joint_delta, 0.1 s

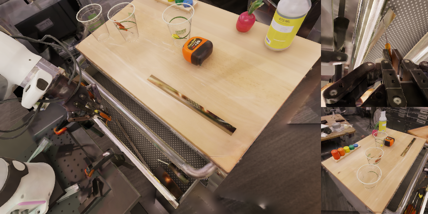R joints -38 -78 114 -170 86 131 58, 289 1 -19, 21 -49 -85, 96 28 8, 11. Camera 320 -372 451, 20 46 -86, 71 -68 -20

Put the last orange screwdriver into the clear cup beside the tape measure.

R495495502505499502503489
